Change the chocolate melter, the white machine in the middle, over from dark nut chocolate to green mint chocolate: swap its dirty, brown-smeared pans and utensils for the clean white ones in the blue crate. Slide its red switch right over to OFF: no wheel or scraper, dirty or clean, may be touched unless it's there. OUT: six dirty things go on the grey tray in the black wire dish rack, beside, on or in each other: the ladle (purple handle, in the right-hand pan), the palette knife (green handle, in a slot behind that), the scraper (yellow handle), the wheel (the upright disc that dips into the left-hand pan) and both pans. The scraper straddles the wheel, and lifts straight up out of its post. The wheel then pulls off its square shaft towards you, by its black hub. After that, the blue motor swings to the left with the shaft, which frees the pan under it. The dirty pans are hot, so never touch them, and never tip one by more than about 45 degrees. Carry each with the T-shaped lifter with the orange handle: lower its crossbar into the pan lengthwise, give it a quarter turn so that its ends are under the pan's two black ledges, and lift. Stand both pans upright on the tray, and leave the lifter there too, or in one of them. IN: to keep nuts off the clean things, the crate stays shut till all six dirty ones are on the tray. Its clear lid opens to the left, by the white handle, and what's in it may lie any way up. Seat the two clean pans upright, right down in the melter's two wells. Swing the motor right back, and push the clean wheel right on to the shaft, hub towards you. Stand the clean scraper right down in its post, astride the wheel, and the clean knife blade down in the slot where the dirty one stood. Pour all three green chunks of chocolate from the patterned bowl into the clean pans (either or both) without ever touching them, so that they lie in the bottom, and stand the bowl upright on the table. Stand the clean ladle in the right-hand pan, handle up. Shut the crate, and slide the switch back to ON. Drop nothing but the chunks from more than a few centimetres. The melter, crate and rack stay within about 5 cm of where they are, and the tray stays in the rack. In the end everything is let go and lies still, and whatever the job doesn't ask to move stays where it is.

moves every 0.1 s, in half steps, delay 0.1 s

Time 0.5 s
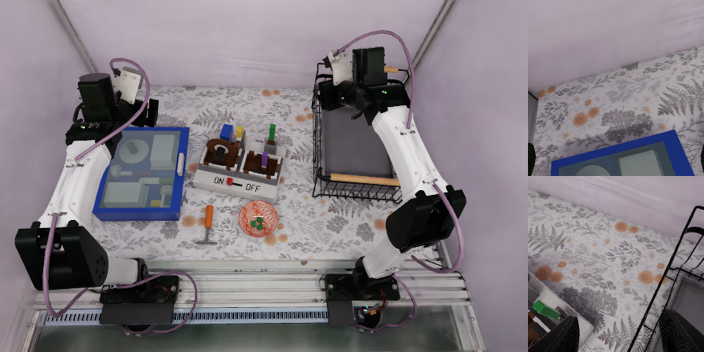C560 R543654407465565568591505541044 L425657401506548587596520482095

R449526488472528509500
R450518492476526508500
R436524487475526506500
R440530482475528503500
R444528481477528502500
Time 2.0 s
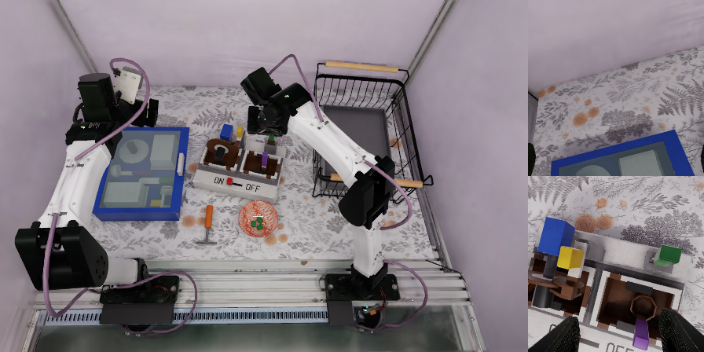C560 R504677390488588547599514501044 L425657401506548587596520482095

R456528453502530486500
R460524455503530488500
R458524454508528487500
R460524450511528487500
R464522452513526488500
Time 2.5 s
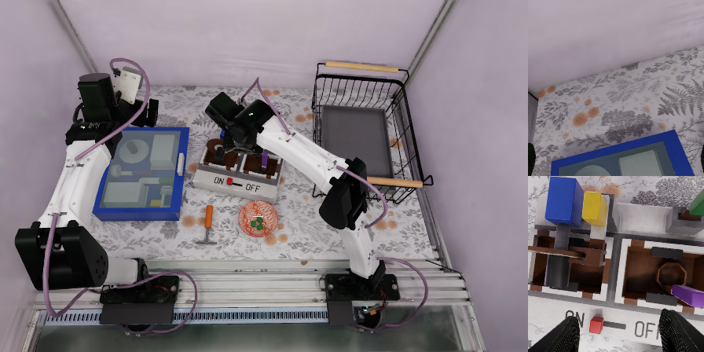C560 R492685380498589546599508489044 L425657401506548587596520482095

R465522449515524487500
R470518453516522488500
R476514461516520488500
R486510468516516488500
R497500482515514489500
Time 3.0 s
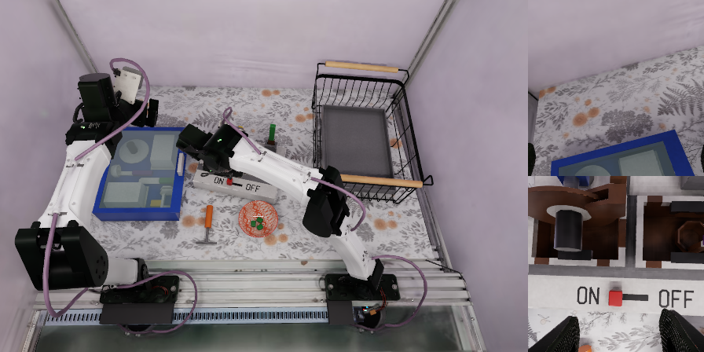C560 R483693369507586550598503481044 L425657401506548587596520482095

R502500489513510491500
R504500492513508491500
R501502492513506491500
R500506490512504489500
R500510490510502490500
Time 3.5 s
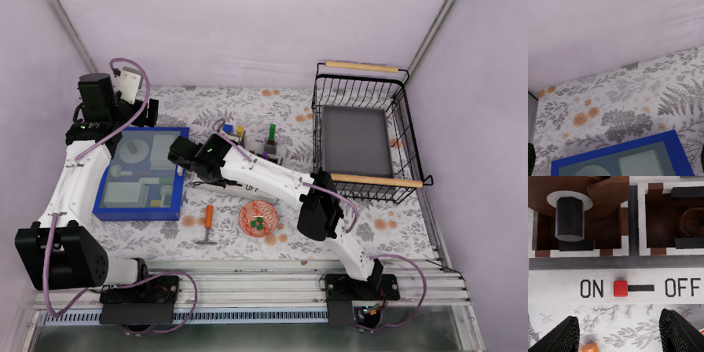C560 R481694367509585552597503478044 L425657401506548587596520482095

R503512490509502488500
R504512492509502488500
R502512493510502490500
R504512495509502488500
R506510498509502488500
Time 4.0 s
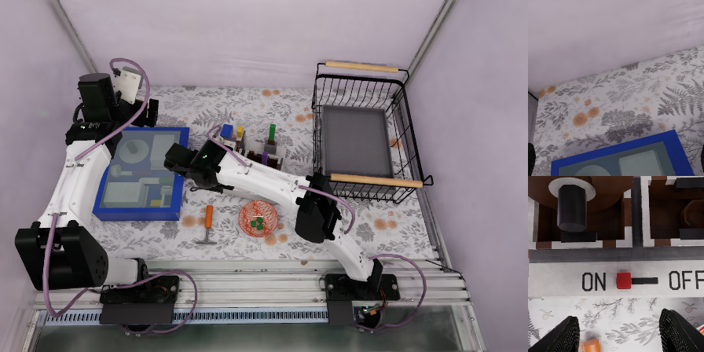C560 R480696365510584553597503478044 L425657401506548587596520482095

R508504501507502490500
R510500503508502491500
R510496503508502491500
R510496503508502491500
R508498501507500492500
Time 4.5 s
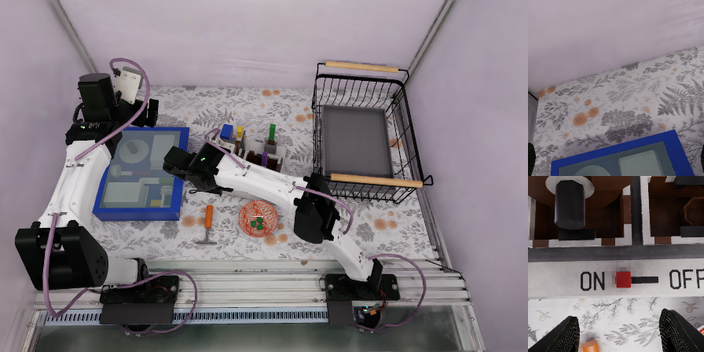C560 R480696365511583554597502477044 L425657401506548587596520482095

R506500498505500494500
R504500499
R504502499
R506504498
R504504499
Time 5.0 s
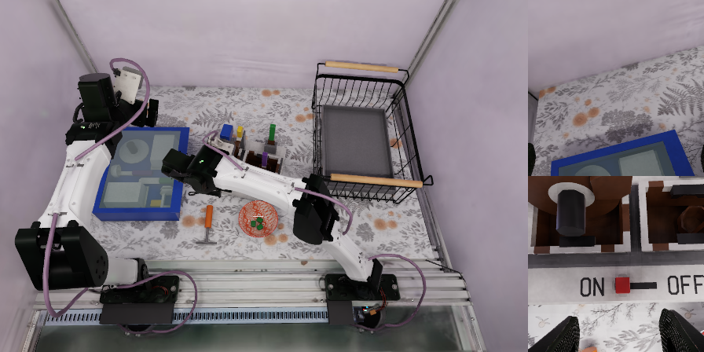C560 R480696365513581557597501477044 L425657401506548587596520482095

R504504499
hold
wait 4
R497524517498500504500
R496550532499500506500
R494560542499500508500
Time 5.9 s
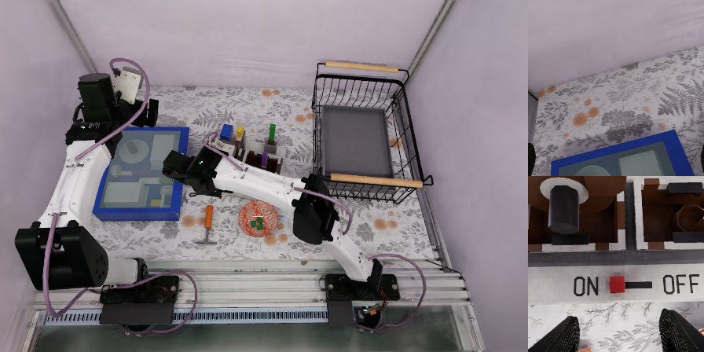C560 R482700365516581556597497477044 L425657401506548587596520482095

R493566548500500510500
R490566547498498511500
R489564535496496508500
R488568521495494506500
R485568511495494506500
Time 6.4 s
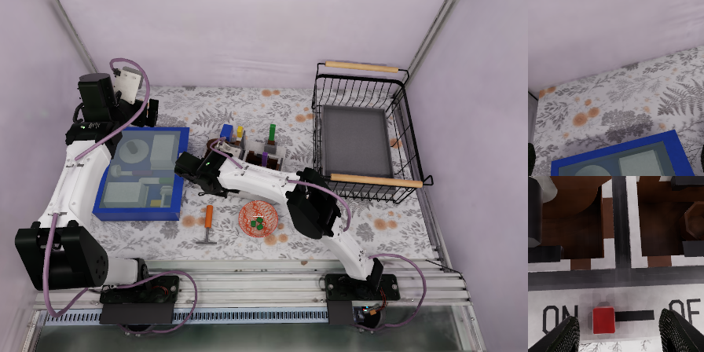C560 R485712372518582555597496475044 L425657401506548587596520482095

R482550503498494507500
R480530503499496508500
R494510502498496511500
R512502496498496511500
R528498491499496508500
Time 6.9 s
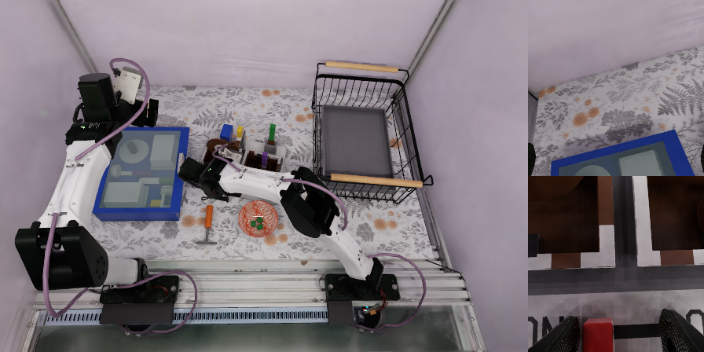C560 R487720372517581556597497476044 L425657401506548587596520482095

R530486490497496510500
R532486489495496506500
R524486492494496505500
R520486493494496505500
R518486494495496504500
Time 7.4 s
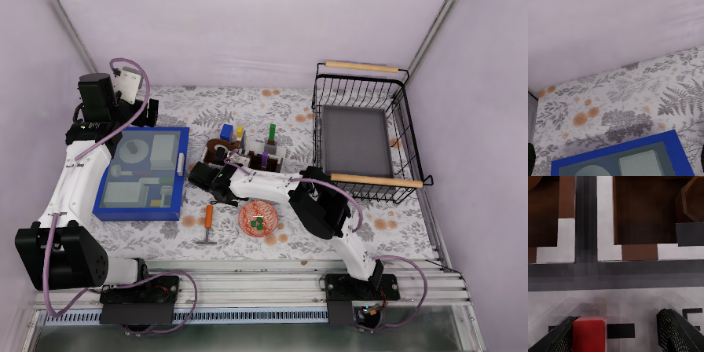C560 R491720371514581557597499476044 L425657401506548587596520482095

R521484492494498502500
R526484491494498502500
R526484491493498500500
R528484491494498502500
R520484493494498502500
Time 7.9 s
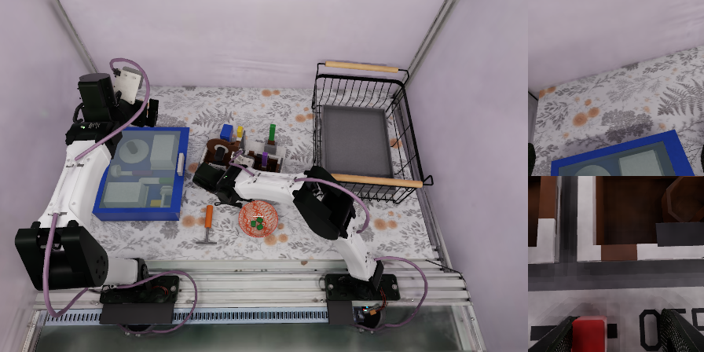C560 R494721370514581557597499476044 L425657401506548587596520482095

R514484495494496502500
R511484495493496500500
R511484495493498500500
R511484495494498502500
R511484495494498502500
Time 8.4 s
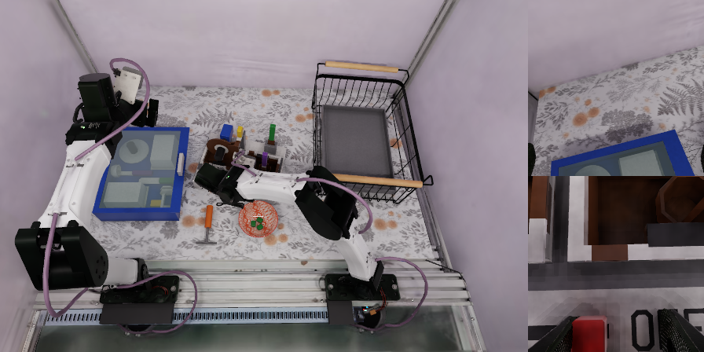C560 R494721370513582556597500477044 L425657401506548587596520482095

R511484495494498502500
R511484495
R511486495
R510486497
R510490497
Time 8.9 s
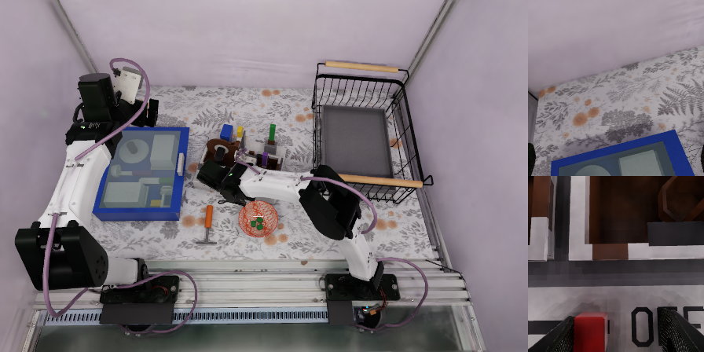C560 R494720369510584554598502478044 L425657401506548587596520482095

R510494500502502493500
R510494500502502493500
R510494500502502493500
R510494500502502493500
R511494502502502493500
R511494502502502493500
R510494503504502495500
R510494503
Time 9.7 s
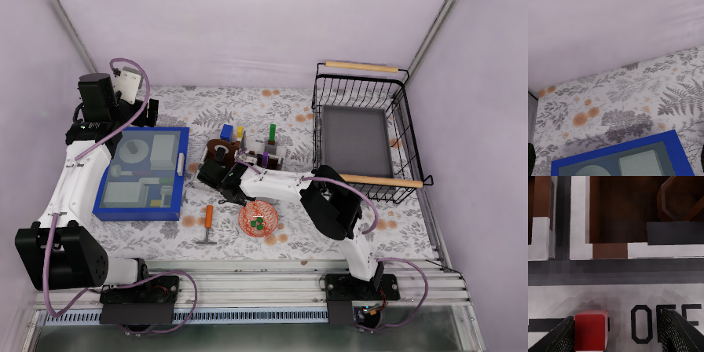C560 R495719369511584553598501478044 L425657401506548587596520482095

R510494503
R510494503
R508496504
R505496504
R504496505
R502498503
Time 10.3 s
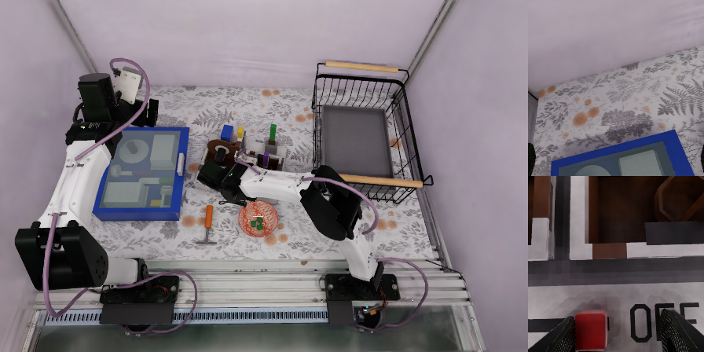C560 R495719369512583554598499478044 L425657401506548587596520482095

R501498504
R500498503
R500498503
R500498503
R500498503
R500498503
R500498503
R500498503
R486472498
R474446492500500500500
R459426505511494502500
R445426520523490508500
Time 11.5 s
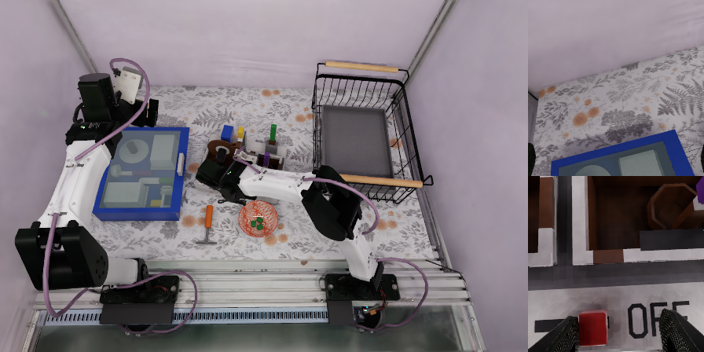C560 R497712370519581556597494476044 L425657401506548587596520482095

R435454523533482515500
R426472527540476518500
R431484528546474518500
R438488531549474519500
R448484531553476521500
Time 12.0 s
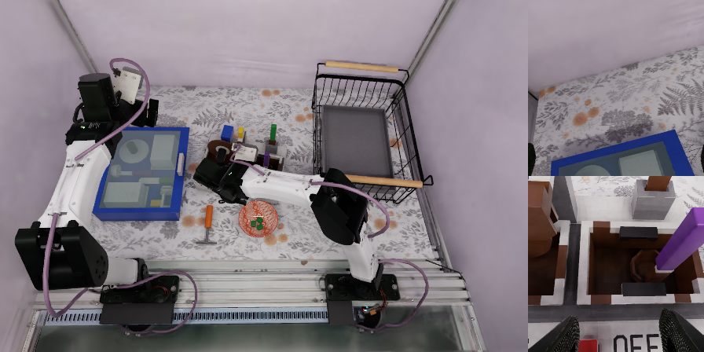C560 R499704373520564574598491481044 L425657401506548587596520482095

R453476530555478524500
R465468526558484525500
R475462521558488525500
R492462516555492524500
R498464511548494524500
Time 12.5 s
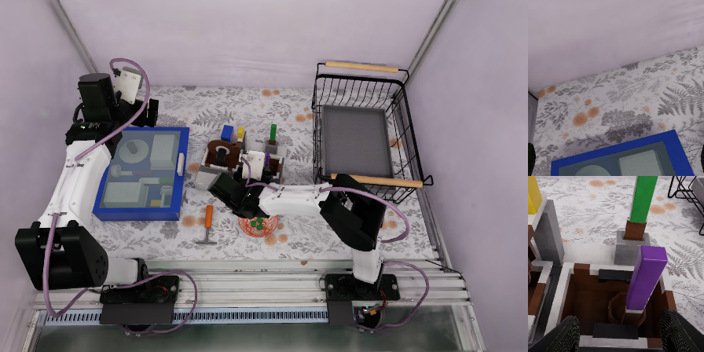C560 R508701375520538590598490482044 L425657401506548587596520482095

R498466511541494525500
R476470515530492528500
R475480516522492526500
R473490517515490524500
R481502514510488520500
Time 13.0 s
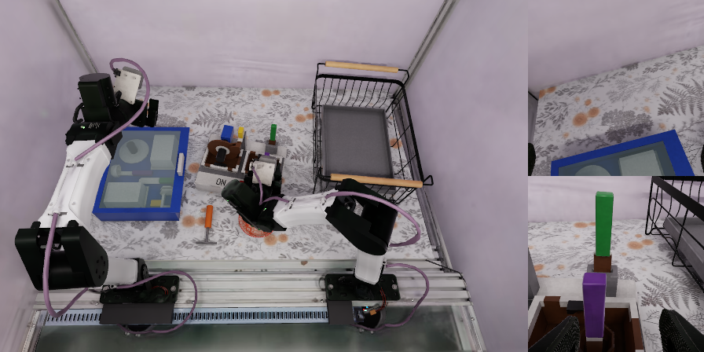C560 R514697375524521595597492477044 L425657401506548587596520482095

R482508513507488520500
R475506513505486521500
R471504514505486521500
R471504514505484521500
R472506513505484521500
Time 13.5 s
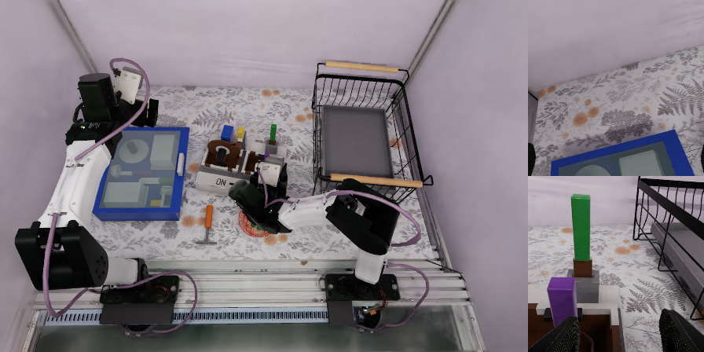C560 R519698376528518594596490474044 L425657401506548587596520482095

R472508513504484519500
R464504512504484522500
R459502512504482522500
R455502510503482525500
R454504512502480523500
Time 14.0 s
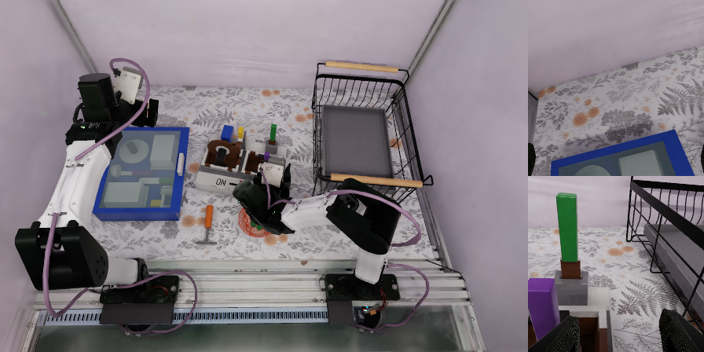C560 R521698376529517594595489473044 L425657401506548587596520482095

R454504512502482523500
R454506512502482523500
R455506510502482523500
R458508511502482523500
R463508510503484520500
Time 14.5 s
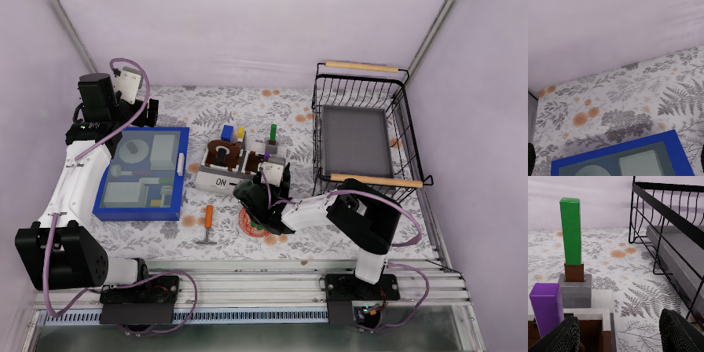C560 R520698376527517595596491474044 L425657401506548587596520482095

R467508509502486516500
R473504507501490514500
R482498506502494513500
R491492504503498510500
R495492504503500508500
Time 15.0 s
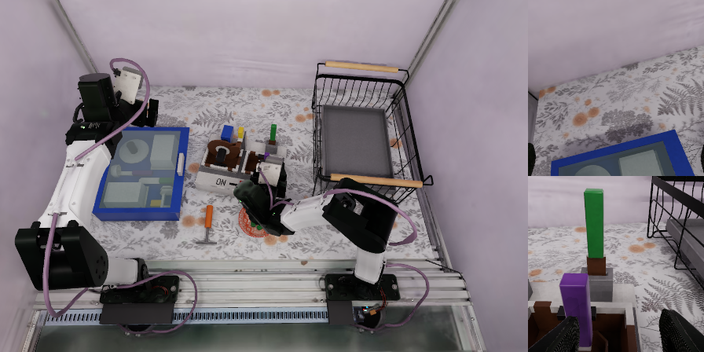C560 R516700377520519596598497480044 L425657401506548587596520482095

R498494501
R500496500
hold
hold
hold
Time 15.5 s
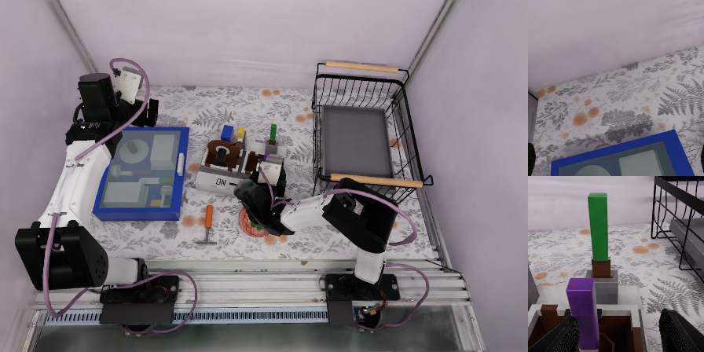C560 R516699377519519596598498481044 L425657401506548587596520482095

hold
hold
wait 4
R493496490502500499500
R485496483502498499500
R480496480500496500500
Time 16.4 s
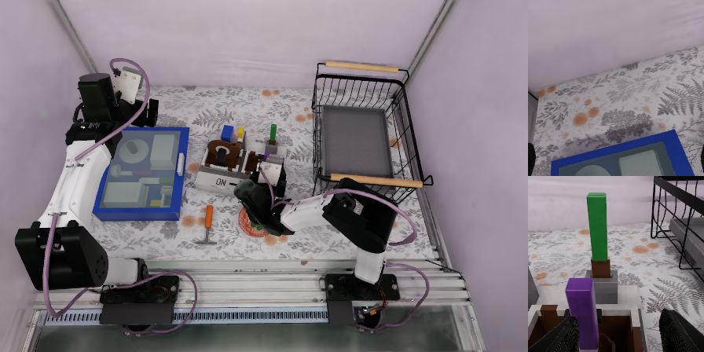C560 R516699377520519596598499480044 L425657401506548587596520482095

R476494478
R479494481501496502500
R481494487501496502500
R480496493501494502500
R476498495501494502500
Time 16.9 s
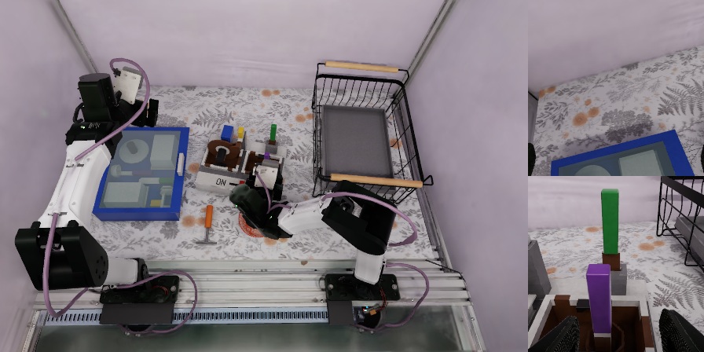C560 R513699374517519597599499483044 L425657401506548587596520482095

R476498498501494502500
R476498498501494502500
R480498497501494502500
R483496497
R483496497
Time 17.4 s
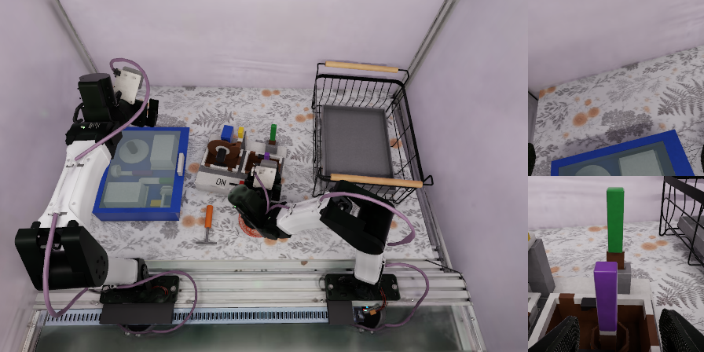C560 R512699374517519597599499483044 L425657401506548587596520482095

R483496497
R485498496
R489498498
R493500500
R496502501
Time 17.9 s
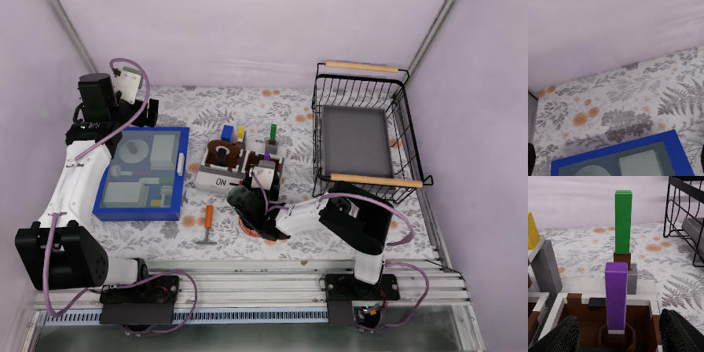C560 R510699374515518597599499485044 L425657401506548587596520482095

hold
hold
hold
hold
R501500494500504500500
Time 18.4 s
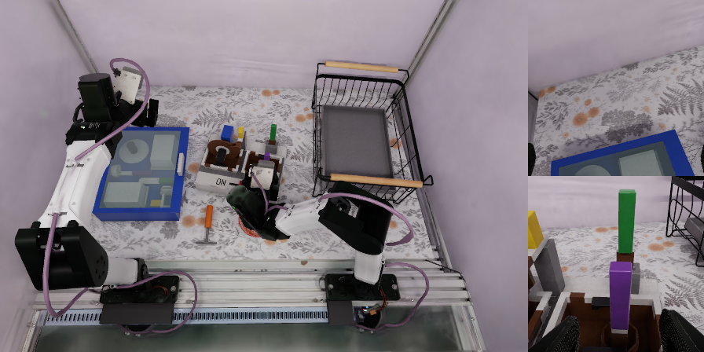C560 R509699374514519597599500486044 L425657401506548587596520482095

R499500488503506500500
R498500484503508500500
R504504485502510499500
R513504491502510496500
R518502494502510496500
R519502496502510496500
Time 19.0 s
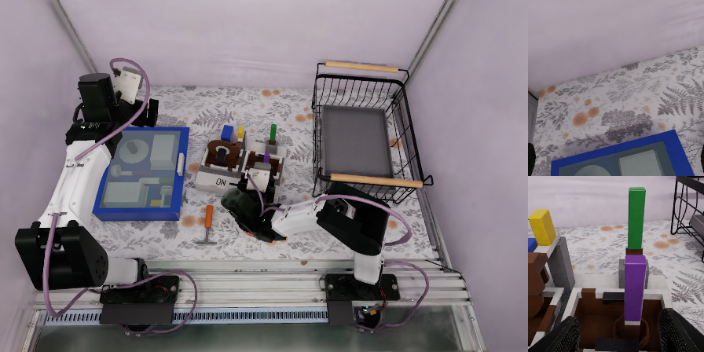C560 R507699372513519597599501486044 L425657401506548587596520482095

R518502497502508496500
R518502497502508496500
R513500498502506496500
R510500497
R508502497
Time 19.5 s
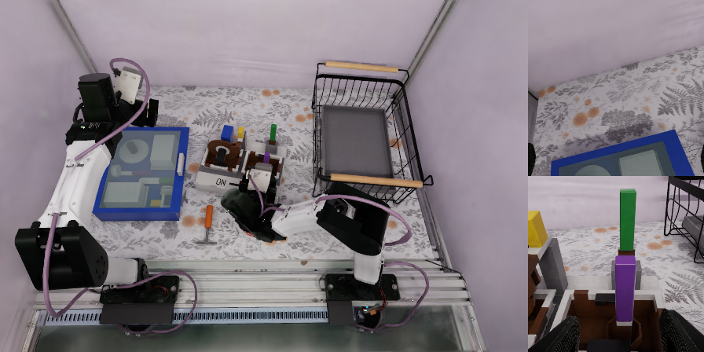C560 R508699372517518597599500483044 L425657401506548587596520482095

R504502499
hold
hold
hold
R515512517497514500500
R525520534495526496500
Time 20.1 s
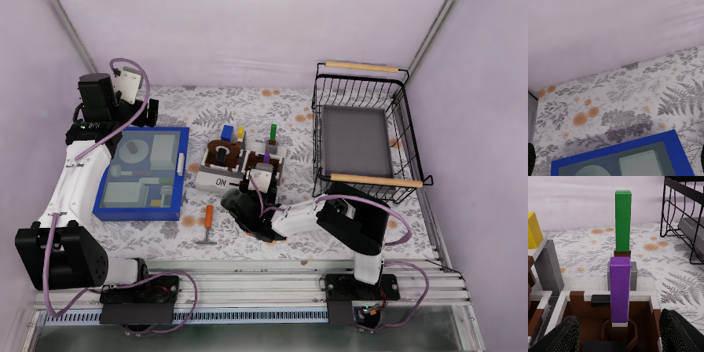C560 R509699372518518597598500482044 L425657401506548587596520482095

R525518534495526496500
R530512540498530497500
R536508536499532498500
R529504533500530497500
R521500529502524499500
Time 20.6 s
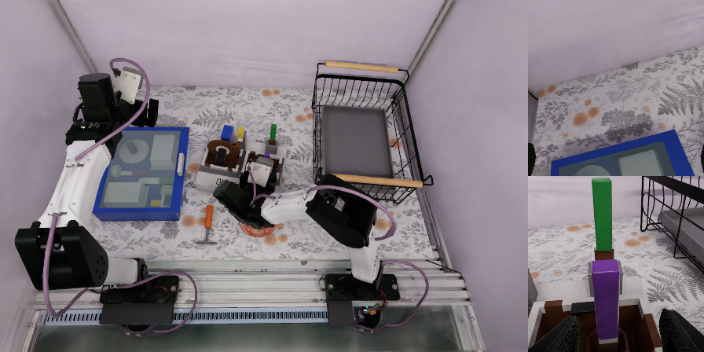C560 R511702379534520592594499466044 L425657401506548587596520482095

R519496523502520499500
R517492523504516499500
R511488525506516501500
R511488522506514501500
R508488524506514501500
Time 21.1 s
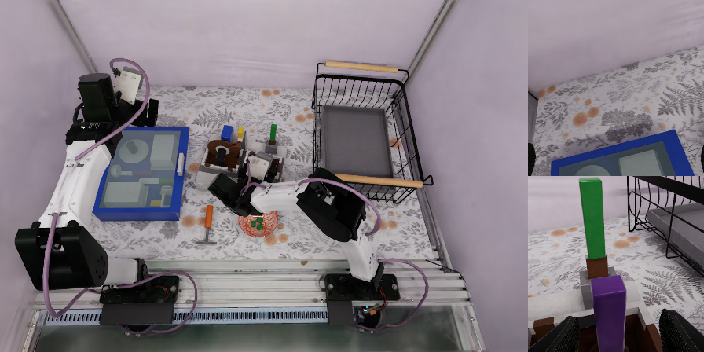C560 R512703383542520589591500458044 L425657401506548587596520482095

R509488523506512501500
R509488518504510499500
R509488513503508498500
R509488508503506498500
R509488508503506498500
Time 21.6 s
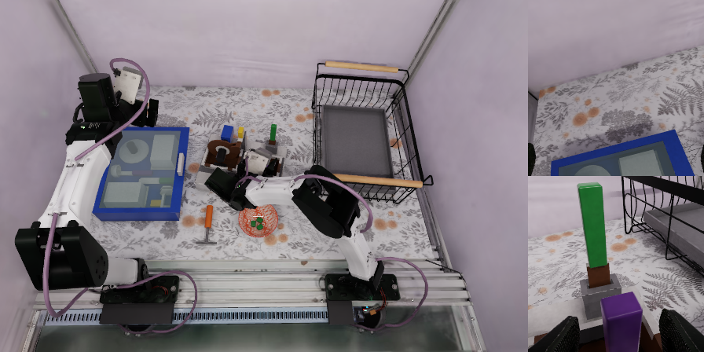C560 R512703385544519587589501454044 L425657401506548587596520482095

R508490507503506498500
R508490507
R508492507
R508494504
R504496502
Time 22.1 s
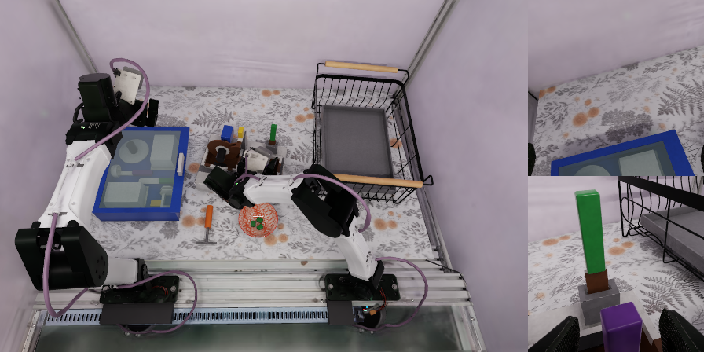C560 R513702386547518587588501452044 L425657401506548587596520482095

hold
hold
hold
hold
R498500501500498500462
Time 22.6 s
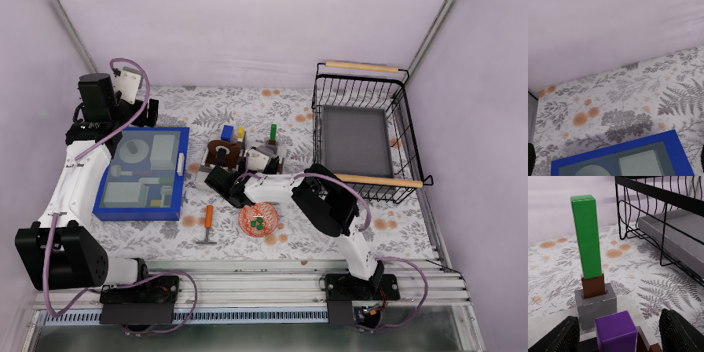C560 R513701386547518586588501452044 L425657401506548587596520482095

R500500500500498500462
R500502500500498500476
R502502499498500501491
R503502498498500501491
R503502498498500501491
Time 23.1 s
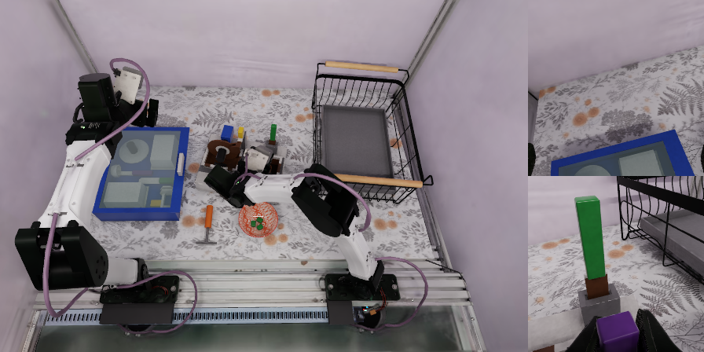C560 R513701386547517587588502452016 L425657401506548587596520482095

R503502498
R503502498
R503502498
R503502498
R503502498
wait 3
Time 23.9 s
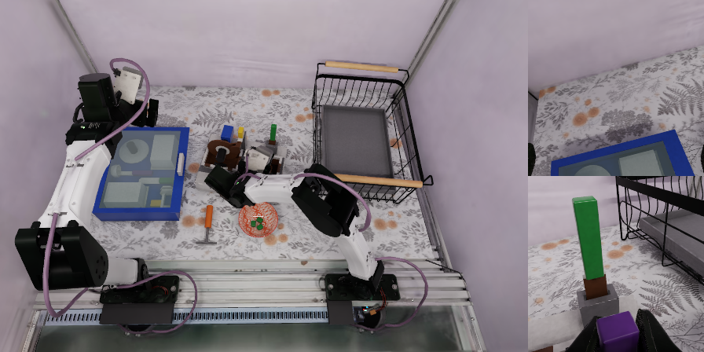C560 R513701386547517587588503452016 L425657401506548587596520482095

hold
hold
hold
R504486502499498498490
R510470503498498497490
R507452502
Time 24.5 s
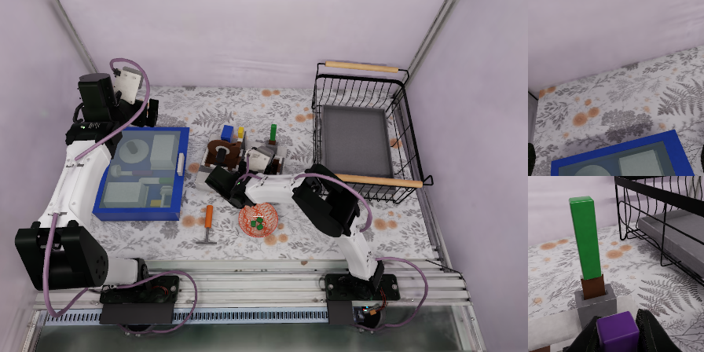C560 R514701385547518587588500453016 L425657401506548587596520482095

R499434506
R500420503500500497490
R502412499498500494490
R497380500491498487490
R496356498484496485490
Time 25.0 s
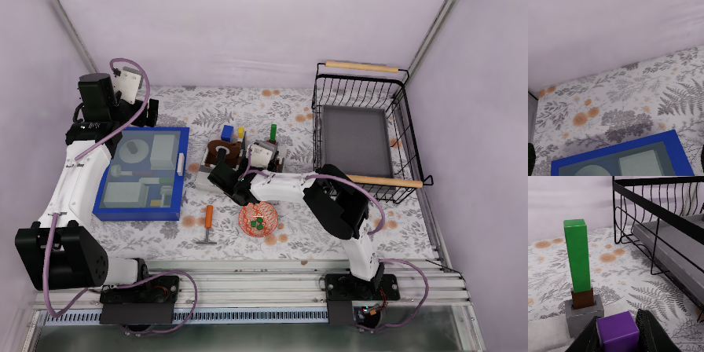C560 R516693385547520586588493454016 L425657401506548587596520482095

R514342509474498482490
R539344516467500479490
R571370525459504475490
R594396533454508474490
R599428534452508476490
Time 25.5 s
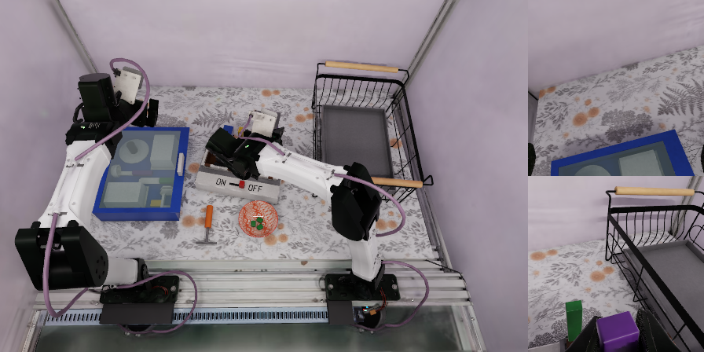C560 R522668390550532580586479454016 L425657401506548587596520482095

R592450531453506480490
R571468522461502484490
R567480523462502488490
R566488526462502493490
R557492527466502495490
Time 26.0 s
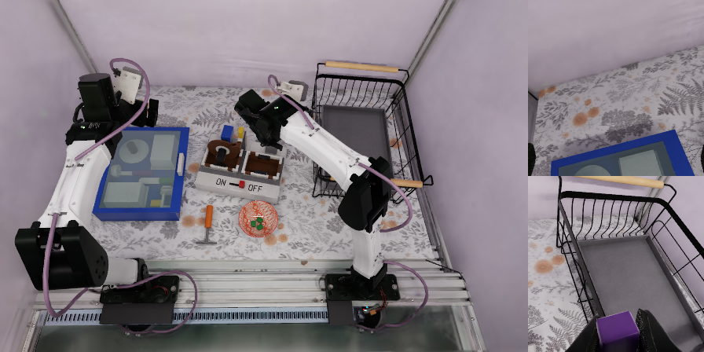C560 R540662395558547567581461457016 L425657401506548587596520482095

R562506531465502496490
R564522533460500497490
R552528531463498497490
R550536530461498501490
R552538531460498507490
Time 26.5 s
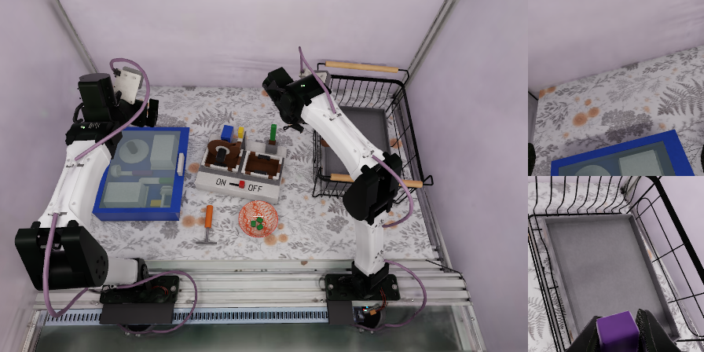C560 R555664399561560552579453462016 L425657401506548587596520482095

R546536528465496506490
R546546526464496512490
R548552524462494513490
R536546526468494514490
R531556525469492518490
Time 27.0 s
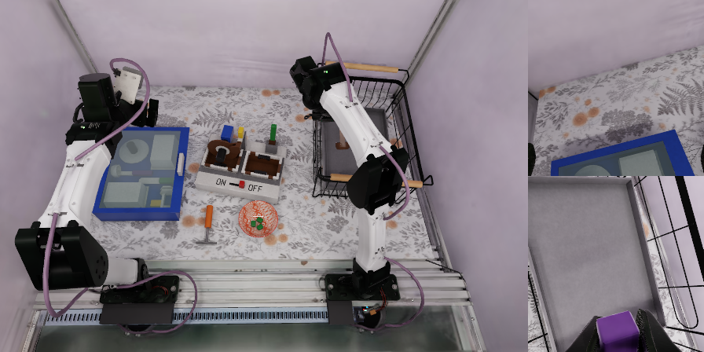C560 R567672402557575534582451471016 L425657401506548587596520482095

R532566524467492522490
R523554521473492520490
R517566520471492524490
R516574518470492530490
R506556515478492524490
